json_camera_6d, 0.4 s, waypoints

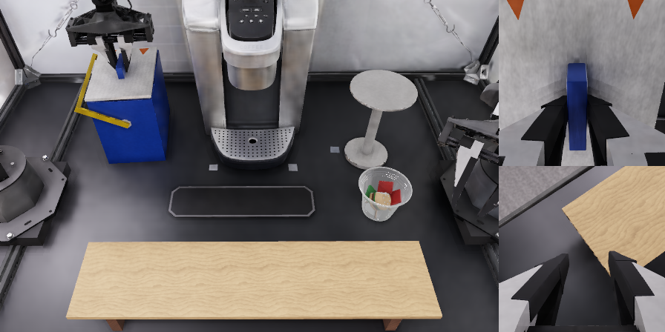R 296 50 567, -39 91 13, -82 -41 40, 29. L -251 -195 831, 2 69 72, 100 -7 4, 12. Camera 668, -1 -68 -74
{"right": {"position": [0.296, 0.050, 0.567], "rotation": [-0.414, -0.049, -0.909, -0.823, -0.407, 0.397], "gripper": 0.029}, "left": {"position": [-0.251, -0.195, 0.831], "rotation": [-0.081, -0.719, 0.690, 0.997, -0.072, 0.042], "gripper": 0.012}}

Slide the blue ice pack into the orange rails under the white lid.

{"right": {"position": [0.296, 0.049, 0.567], "rotation": [-0.414, -0.048, -0.909, -0.822, -0.408, 0.397], "gripper": 0.030}, "left": {"position": [-0.251, -0.195, 0.831], "rotation": [-0.081, -0.719, 0.690, 0.997, -0.072, 0.041], "gripper": 0.030}}
